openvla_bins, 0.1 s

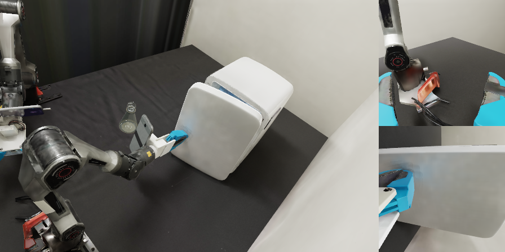R -23 40 971, 48 -30 83, 45 -72 -52, 0. L -491 150 703, 27 84 -47, -94 13 -31, 133. Camera 851, 26 -68 -69

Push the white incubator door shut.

130 125 132 128 128 128 1 128 128 128 128 128 128 255
